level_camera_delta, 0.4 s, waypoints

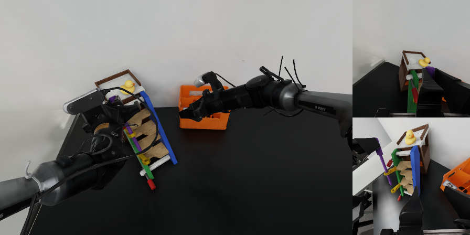R 17 431 402, -80 54 24, 49 37 79, 59. L -182 347 360, -18 25 95, 94 -24 24, 18. Camera 628, -3 76 65, 100 4 0

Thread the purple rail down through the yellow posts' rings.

R500500500500500500501 L506512496499501500487
